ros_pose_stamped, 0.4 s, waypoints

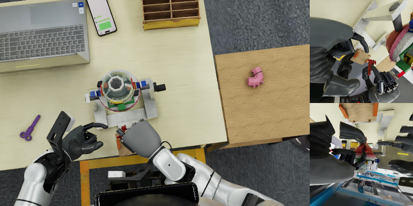R 272 42 160, 50 49 -72, 74 18 64, 12, tips 65 100 106, 64 116 141, 46 91 76, 21 106 83, 1 113 79. L 279 99 166, -13 -99 7, -69 14 71, 69, tips 64 -81 119, 61 -157 127, 32 -104 59, 13 -114 66, -8 -116 61. Camera 140 -43 1233, 20 -2 -98, -12 -99 0
right_pose: {position: {x: 0.2722, y: 0.0424, z: 0.1604}, orientation: {x: 0.522, y: 0.765, z: 0.368, w: 0.074}}
right_gripper: {position: 0.0118}
right_thumb: {thumb_x: 0.0646, thumb_y: 0.0999, thumb_z: 0.1061}
right_index: {index_x: 0.0639, index_y: 0.1162, index_z: 0.1406}
right_middle: {middle_x: 0.0457, middle_y: 0.0905, middle_z: 0.0757}
right_ring: {ring_x: 0.0207, ring_y: 0.1058, ring_z: 0.0831}
right_little: {little_x: 0.0010, little_y: 0.1133, little_z: 0.0787}
left_pose: {position: {x: 0.2786, y: 0.0993, z: 0.1656}, orientation: {x: 0.614, y: -0.299, z: 0.233, w: 0.693}}
left_gripper: {position: 0.0691}
left_thumb: {thumb_x: 0.0640, thumb_y: -0.0806, thumb_z: 0.1192}
left_index: {index_x: 0.0606, index_y: -0.1571, index_z: 0.1273}
left_middle: {middle_x: 0.0319, middle_y: -0.1037, middle_z: 0.0591}
left_ring: {ring_x: 0.0129, ring_y: -0.1137, ring_z: 0.0662}
left_little: {little_x: -0.0082, little_y: -0.1156, little_z: 0.0611}

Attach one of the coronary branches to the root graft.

right_pose: {position: {x: 0.2713, y: 0.0604, z: 0.1601}, orientation: {x: 0.510, y: 0.774, z: 0.364, w: 0.095}}
right_gripper: {position: 0.0000}
right_thumb: {thumb_x: 0.0646, thumb_y: 0.0999, thumb_z: 0.1062}
right_index: {index_x: 0.0639, index_y: 0.1160, index_z: 0.1406}
right_middle: {middle_x: 0.0458, middle_y: 0.0906, middle_z: 0.0755}
left_pose: {position: {x: 0.2789, y: 0.0972, z: 0.1525}, orientation: {x: 0.620, y: -0.256, z: 0.230, w: 0.705}}
left_gripper: {position: 0.0733}
left_thumb: {thumb_x: 0.0640, thumb_y: -0.0807, thumb_z: 0.1192}
left_index: {index_x: 0.0606, index_y: -0.1570, index_z: 0.1273}
